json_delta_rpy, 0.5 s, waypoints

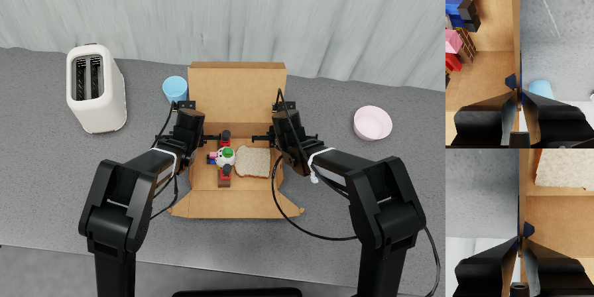R 483 -126 92, 64 -1 -77, 2 100 1, 5. L 487 128 93, 63 -1 -77, 2 100 0, 5. Camera 60 52 956, 40 -2 -92, -2 -100 1

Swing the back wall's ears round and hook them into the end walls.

{"right": {"position": {"x": 4.3, "y": -0.4, "z": 0.1}, "rotation": {"roll": -0.1, "pitch": -0.4, "yaw": 0.0}, "grip": 0.00}, "left": {"position": {"x": 3.5, "y": -0.5, "z": -0.3}, "rotation": {"roll": 0.0, "pitch": -0.5, "yaw": 0.2}, "grip": 0.00}}
